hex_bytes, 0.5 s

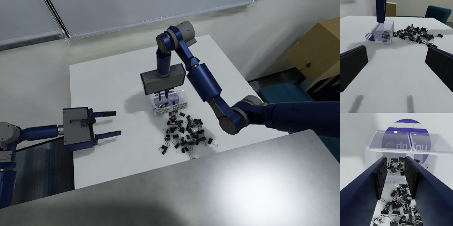R -33 570 438, -6 98 18, 94 -1 33, 25. L -219 570 302, 87 35 34, 36 0 -93, 86. Base. Head -14 58. Camera 655, 0 85 52, 100 0 0

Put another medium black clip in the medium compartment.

6EF7B37D27F484388F982800800800800800800000800800800800800
